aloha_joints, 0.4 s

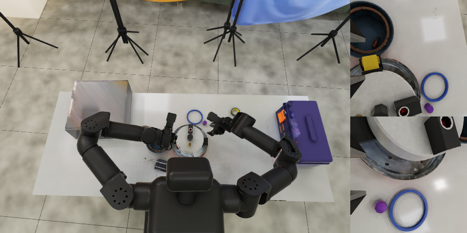R joints -57 -56 79 -103 -42 42 29, 425 -179 124, 12 45 -88, 93 -35 -5, 49. L joints -97 44 -121 -132 137 4 65, 346 79 227, 34 -8 -94, -24 -97 0, 49. Camera -19 35 1404, 38 1 -92, 3 -100 0
[-1.693, 0.773, -2.104, -2.298, 2.399, 0.069, 1.143, 0.46, -0.989, -0.985, 1.381, -1.797, -0.726, 0.735, 0.509, 0.46]

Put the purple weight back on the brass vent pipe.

[-1.786, 1.012, -2.168, -2.370, 2.323, 0.257, 1.060, 0.47, -1.019, -0.789, 1.327, -1.632, -0.760, 0.975, 0.421, 0.45]
